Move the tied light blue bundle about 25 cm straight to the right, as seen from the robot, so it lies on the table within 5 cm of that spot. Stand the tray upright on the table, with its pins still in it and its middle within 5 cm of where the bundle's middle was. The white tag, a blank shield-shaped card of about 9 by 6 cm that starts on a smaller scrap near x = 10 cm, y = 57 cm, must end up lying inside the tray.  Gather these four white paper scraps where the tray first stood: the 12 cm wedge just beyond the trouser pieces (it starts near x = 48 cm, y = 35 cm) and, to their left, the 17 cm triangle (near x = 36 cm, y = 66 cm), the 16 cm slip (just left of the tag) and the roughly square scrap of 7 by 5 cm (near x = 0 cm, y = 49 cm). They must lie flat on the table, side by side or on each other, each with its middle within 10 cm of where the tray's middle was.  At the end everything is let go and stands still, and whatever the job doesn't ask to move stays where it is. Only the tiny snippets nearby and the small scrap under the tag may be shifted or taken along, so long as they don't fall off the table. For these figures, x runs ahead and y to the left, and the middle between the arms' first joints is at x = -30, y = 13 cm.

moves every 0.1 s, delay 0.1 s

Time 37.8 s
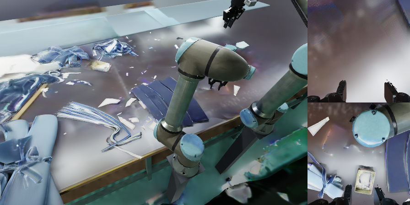C547 R610593488494599512409500458032 L611697465499600499401499517053

L429498472501485499500
L429498472501485500500
L429499472501485500500
L428499473501485500500
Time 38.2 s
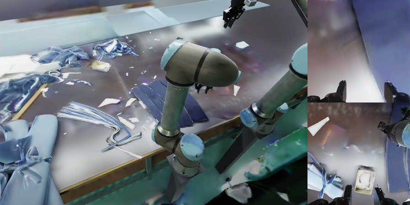C547 R610593488494599512409500458032 L585697455500600499400500498053

L427499473501485500500
L428499472500486500500
L428499472500485500500
L428499472500485500500
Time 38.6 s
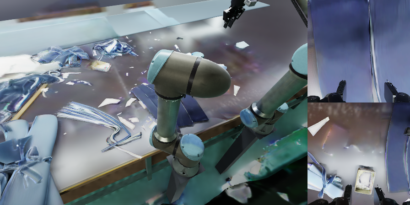C547 R610593488494599512409500458032 L558697445500600500402500479053

L428499472500485500500
L428500472500486500500
L428500472501486500500
L429500471501486500500
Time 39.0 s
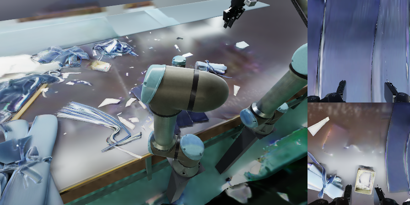C547 R610593488494599512409500458032 L531697435500600499408500461053

L429499472501485500500
L428500472500485500500
L428500471500485500500
L428500471500486500500
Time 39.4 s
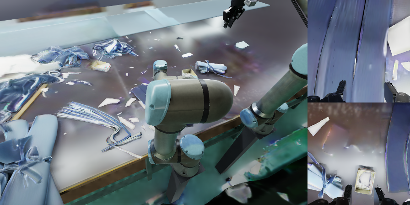C547 R610593488494599512409500458032 L505697424500600500417500445053

L429500472500486500500
L428500473500485500500
L428500473500485500500
L434500475500486500500
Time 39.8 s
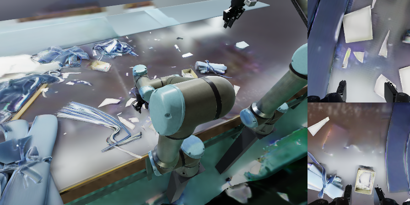C547 R610593488494599512409500458032 L478698414500600499429500430053

L440500477500488500500
L455500483501491500500
L464499487501493500500
L483499494500497500500
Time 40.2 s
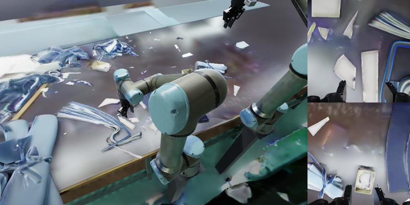C547 R610593488494599512409500458032 L458698406501600500439500420053

L492499498
hold
hold
hold
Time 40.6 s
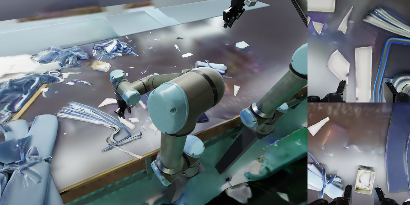C547 R610593488494599512409500458032 L455698405501600500441500419053

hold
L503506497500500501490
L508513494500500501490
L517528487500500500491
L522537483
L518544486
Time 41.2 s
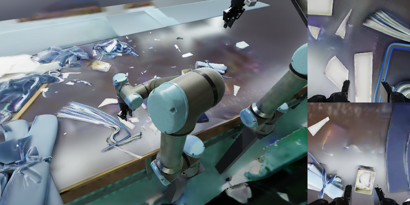C547 R610593488494599512409500458032 L459707401500600500441500419043

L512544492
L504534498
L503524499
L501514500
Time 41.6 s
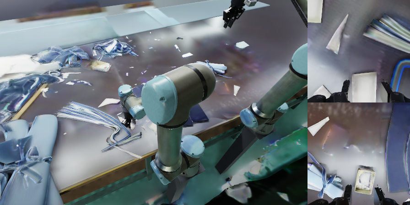C547 R610593488494599512409500458032 L462719400500600500441500419043

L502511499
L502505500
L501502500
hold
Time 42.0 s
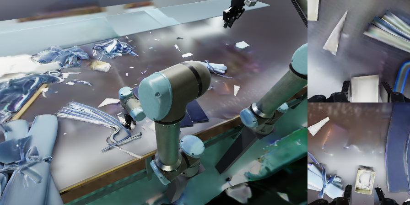C547 R610593488494599512409500458032 L462722399500600499441500419043

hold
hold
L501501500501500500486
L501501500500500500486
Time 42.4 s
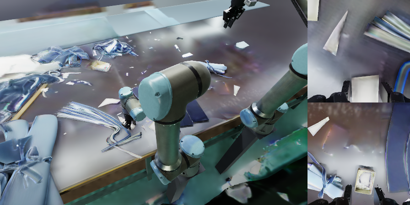C547 R610593488494599512409500458032 L462722399500600500441500419043

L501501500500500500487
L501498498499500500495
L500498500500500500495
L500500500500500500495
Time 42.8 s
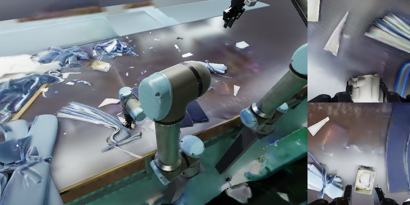C547 R610593488494599512409500458032 L462722399500600500441500419034

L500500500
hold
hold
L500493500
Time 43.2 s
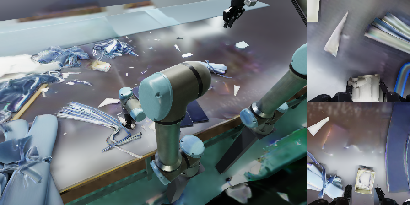C547 R610593488494599512409500458032 L462722399500600500441500419034

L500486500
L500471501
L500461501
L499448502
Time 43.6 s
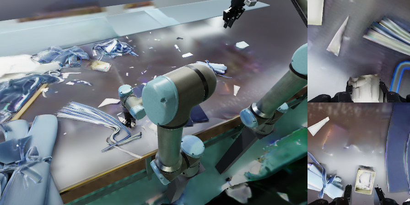C547 R610593488494599512409500458032 L463716399501600500441500419034

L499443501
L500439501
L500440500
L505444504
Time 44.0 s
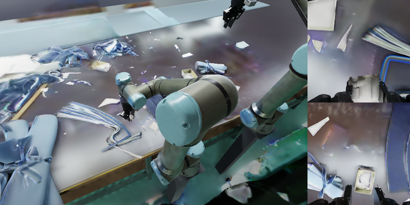C547 R610593488494599512409500458032 L463695399501600500441500419034

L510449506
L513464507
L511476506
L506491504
